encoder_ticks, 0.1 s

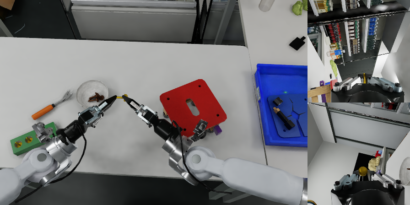R joints -2 51 -67 104 140 21 -20, 509 123 233, 56 82 12, 27 -3 -96, 22. L joints 36 -18 32 -108 -138 1 35, 510 158 233, 68 -71 18, -26 0 96, 5. Camera 167 14 896, 45 3 -89, 7 -100 0
2026,2627,1286,3231,3641,2282,1820,22,2454,1848,2407,819,472,2064,2446,5

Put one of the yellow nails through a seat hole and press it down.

2026,2627,1286,3230,3641,2281,1820,0,2454,1848,2407,819,472,2064,2446,0
